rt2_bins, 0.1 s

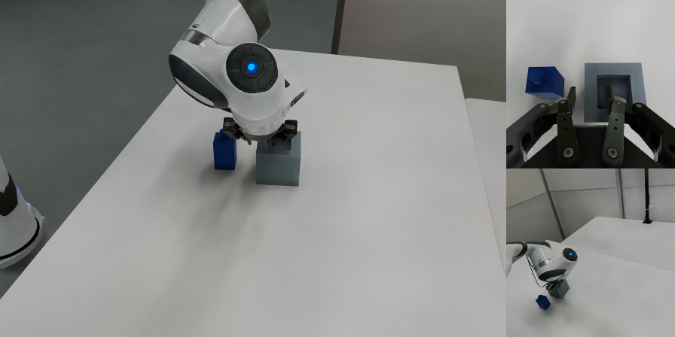R 533 214 92, -12 63 -77, 98 18 0, 46. Camera 722 -545 617, -21 77 -61, 97 26 0

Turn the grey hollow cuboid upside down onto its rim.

0 128 129 126 128 128 128 122
